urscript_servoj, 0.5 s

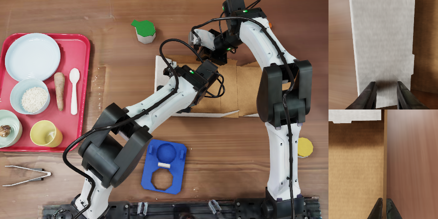R joints 10 143 118 -59 -35 -75, 479 -78 42, -1 57 -82, 100 -5 -5, 2. L joints -44 121 88 -60 -23 -38, 323 41 61, 22 32 -92, -6 -94 -34, 21. Camera 45 44 905, 29 0 -96, -2 -100 -1
servoj([0.1727, 2.4927, 2.0636, -1.0367, -0.6039, -1.3176]) # right
rq_move(248) # right
servoj([-0.7759, 2.1170, 1.5287, -1.0521, -0.4008, -0.6597]) # left
rq_move(199) # left

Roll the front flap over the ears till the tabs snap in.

servoj([0.1744, 2.4928, 2.0636, -1.0349, -0.6036, -1.3193]) # right
rq_move(255) # right
servoj([-0.6624, 2.0402, 1.4689, -1.0063, -0.2971, -0.5553]) # left
rq_move(118) # left
